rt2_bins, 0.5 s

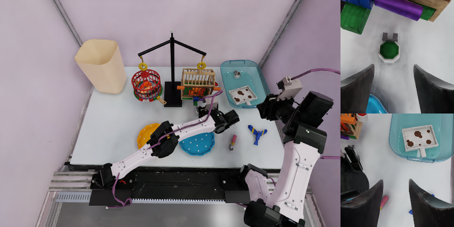R 253 -347 285, 90 14 -42, 16 -99 1, 35. L 356 -150 52, 87 22 -44, 26 -96 2, 55. Camera -123 9 849, 51 3 -86, 1 -100 -3

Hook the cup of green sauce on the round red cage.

0 128 128 128 128 128 128 148 127 128 127 129 129 128 87
